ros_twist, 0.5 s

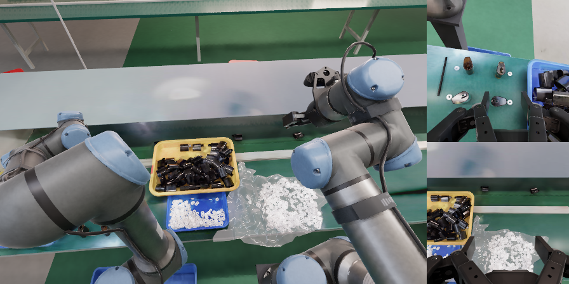R 372 -304 413, 49 2 -87, 3 -100 -1, 87. L 321 474 130, -55 11 -83, -8 98 19, 50. Camera -89 -11 908, 64 -3 -77, -6 -100 -1

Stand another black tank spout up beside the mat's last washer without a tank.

finished: true
